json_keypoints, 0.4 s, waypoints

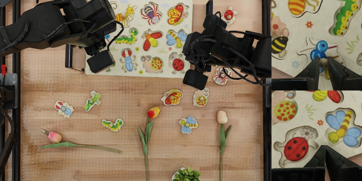R 119 -128 164, 19 52 -83, 94 -34 1, 0. L 157 117 167, 11 -23 -97, -91 -42 0, 11. Camera 3 5 871, 1 1 -100, 0 -100 -1
{"right": {"points": [95.7, -190.5, 264.2, 109.6, -124.9, 164.2, 128.4, -131.8, 164.3]}, "left": {"points": [144.7, 144.6, 282.7, 143.2, 110.1, 166.7, 171.6, 123.3, 166.7]}}

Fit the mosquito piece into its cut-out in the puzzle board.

{"right": {"points": [95.9, -189.0, 265.0, 109.8, -124.4, 164.3, 128.5, -131.4, 164.4]}, "left": {"points": [144.7, 144.5, 283.5, 136.4, 106.7, 167.5, 178.4, 126.5, 167.4]}}
